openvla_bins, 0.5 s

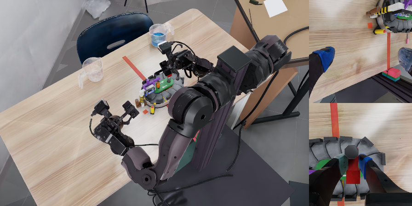R 48 -151 1253, -30 5 95, 83 -47 29, 14. L -117 56 1088, 18 -14 97, 72 -66 -23, 92. Camera 1105, 0 -53 -85

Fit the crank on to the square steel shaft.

128 126 128 128 128 128 0 128 128 128 128 128 128 255
